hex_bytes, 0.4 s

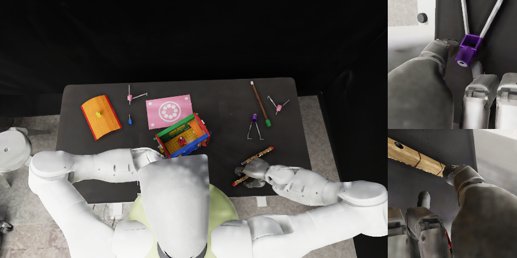R 229 1169 180, -24 96 -14, 50 0 -87, 32, tips -42 -72 200, -39 -111 199, -20 -74 103, 1 -77 96, 20 -84 87. L -133 1183 163, -29 87 -39, 58 49 66, 30, tips -46 73 199, -43 111 199, -20 74 102, 0 76 96, 18 82 86. Camera 1217, 1 94 33, 100 -1 0

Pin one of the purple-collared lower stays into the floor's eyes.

800800800800800800AD78008008008008008008008008008008008008008008007D9810823800800800FFF82B8587D78187BF7E4800800800800800800800800800
